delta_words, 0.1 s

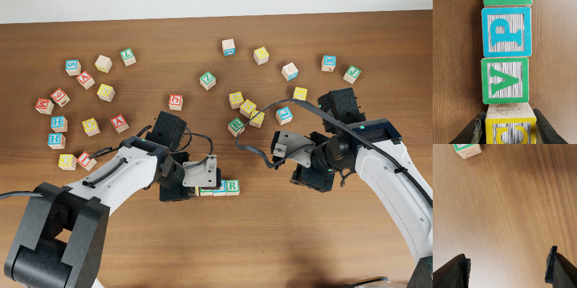R 164 792 248, -31 95 8, 31 2 95, 55. L -67 881 231, 34 94 0, 3 -1 -100, 30. Camera 912, -1 93 36, 100 1 0

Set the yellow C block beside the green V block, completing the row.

R down 1 away 1 tipaway 0 open 1 L right 7 down 7 away 2 ccw 1 tipleft 1 close 14
